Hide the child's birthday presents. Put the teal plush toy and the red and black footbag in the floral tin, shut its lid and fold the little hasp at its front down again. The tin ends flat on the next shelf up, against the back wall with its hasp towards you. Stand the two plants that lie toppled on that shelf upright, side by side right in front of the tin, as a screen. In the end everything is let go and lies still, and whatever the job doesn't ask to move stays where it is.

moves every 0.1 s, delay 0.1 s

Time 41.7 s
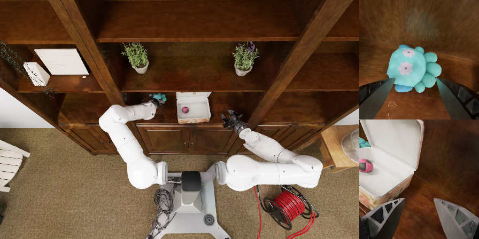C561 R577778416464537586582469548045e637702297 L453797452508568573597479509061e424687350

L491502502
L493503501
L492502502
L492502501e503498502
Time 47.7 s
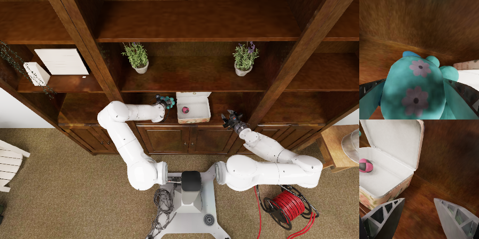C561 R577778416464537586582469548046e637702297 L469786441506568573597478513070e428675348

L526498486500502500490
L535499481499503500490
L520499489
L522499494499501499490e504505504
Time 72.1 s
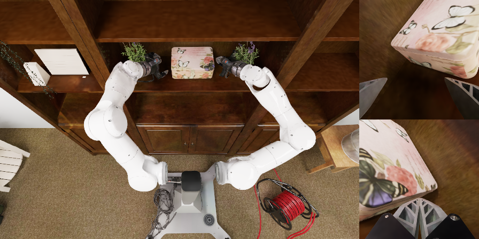C561 R552690452451535580547434558000e627685327 L474697448546551573553550432085e439638317

R482495481501508515500 L486497485499486490500
R480495481500508515500 L485497485498486489500e485499475
R475499479498506515500 L483497485498486489500e483501475
R473502478497505516500 L484495484499487488500
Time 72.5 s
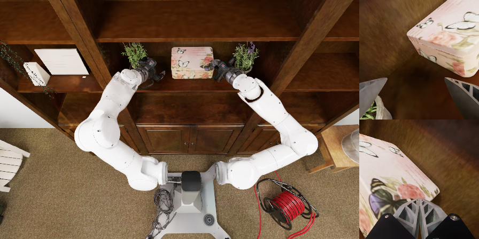C561 R545688445455525586568447551000e629688323 L467696442537545581574539445085e435637306

R472505478496505516500 L481497483499487489500
R470506478495504516500 L476499483499486489500
R481503487497502509500 L486500490500492493500
R481504488497503508500 L484502491499492493500
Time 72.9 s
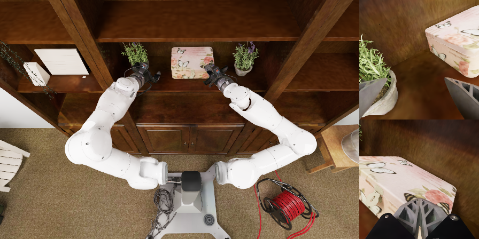C561 R535691437457522587581467548000e629690324 L460694436528540587588527460085e430637296

R478505486496506513500 L475502488499488490500
R471508482496506514500 L469505490499487489500
R478506486497506512500 L472509494499489490500
R483504490498504509500 L478507497499492493500
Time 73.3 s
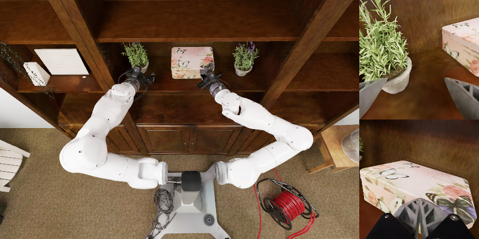C561 R527693431461520590589484542000e626689329 L449695433519538590596514474085e427639291

R489502493499504507500e493493509 L484506501499494495500
R492501495499504505500e493493508 L487507503500495495500
R494503496499504504500 L488508504500496496500e491506504
R495503497499503504500 L490507503499497497500
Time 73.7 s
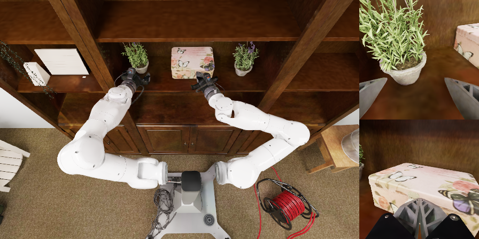C561 R523694429465518592593493537000e623687333 L443698433514537592598506482085e425641291

R495501497499502503500 L493505503500497497500
R497500498 L493503502500497497500
R497500498500501502500 L494504502500498498500
R497501498500502503500 L494504502500498498500
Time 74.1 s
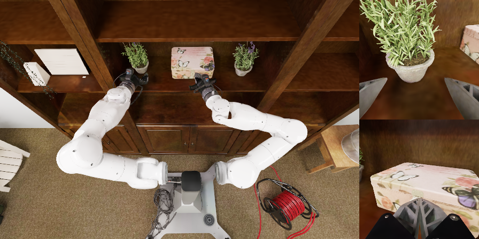C561 R521695428467518593594497534000e622687336 L440700434512537592599503486085e423642292

R496501497500502503500 L493504502500497498500
R497500498 L495502502
L498501501
hold
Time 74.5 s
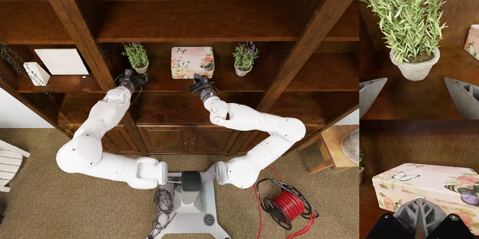C561 R520695427468517593595499533000e620687337 L438701434511537592599501488085e422642292

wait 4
R500501503
R499501506
R498501506
R498502506499501500500
R498502507
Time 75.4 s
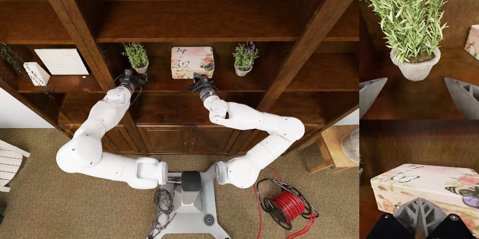C561 R519695428468517593595500532000e620687338 L438701434510537592599501489085e422642292

R499502507
R499502507
R498502507
R499502507
